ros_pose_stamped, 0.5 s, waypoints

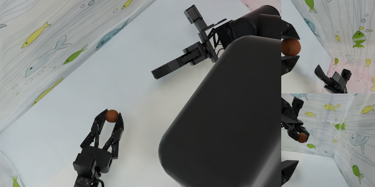R 247 -108 187, 36 93 -10, 14 -16 -98, 78. L 259 60 177, 38 -86 -35, -90 -42 7, 35. Camera 147 65 1111, 10 -11 -99, -75 -66 0
right_pose: {position: {x: 0.2471, y: -0.1078, z: 0.1870}, orientation: {x: -0.738, y: 0.065, z: -0.185, w: 0.646}}
right_gripper: {position: 0.0784}
left_pose: {position: {x: 0.2590, y: 0.0604, z: 0.1775}, orientation: {x: 0.703, y: -0.423, z: 0.466, w: 0.330}}
left_gripper: {position: 0.0347}

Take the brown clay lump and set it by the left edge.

right_pose: {position: {x: 0.2471, y: -0.1718, z: 0.1936}, orientation: {x: -0.782, y: 0.069, z: -0.341, w: 0.518}}
right_gripper: {position: 0.0779}
left_pose: {position: {x: 0.2652, y: 0.1618, z: 0.1380}, orientation: {x: 0.859, y: -0.244, z: 0.404, w: 0.196}}
left_gripper: {position: 0.0273}
